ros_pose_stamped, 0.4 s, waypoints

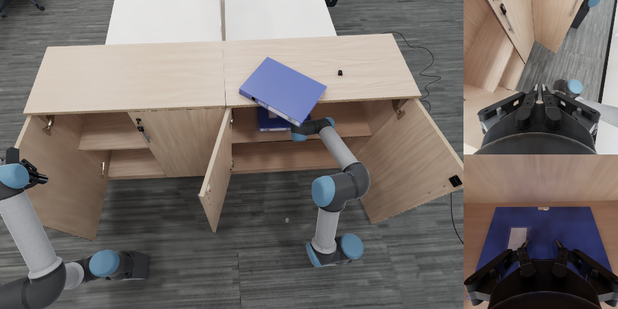R 784 -379 -343, 58 -1 -82, -2 -100 0, 54. L 282 706 5, 9 -37 -92, -96 -29 3, 8. Camera -119 -3 948, 44 -3 -90, -6 -100 0
right_pose: {position: {x: 0.7837, y: -0.3790, z: -0.3425}, orientation: {x: 0.953, y: -0.009, z: 0.304, w: 0.001}}
right_gripper: {position: 0.0541}
left_pose: {position: {x: 0.2817, y: 0.7060, z: 0.0053}, orientation: {x: 0.789, y: -0.582, z: 0.148, w: 0.127}}
left_gripper: {position: 0.0082}

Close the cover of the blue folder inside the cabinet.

right_pose: {position: {x: 0.7844, y: -0.3809, z: -0.3519}, orientation: {x: 0.953, y: -0.009, z: 0.302, w: 0.002}}
right_gripper: {position: 0.0543}
left_pose: {position: {x: 0.3087, y: 0.5826, z: -0.0334}, orientation: {x: 0.754, y: -0.595, z: 0.204, w: 0.187}}
left_gripper: {position: 0.0125}
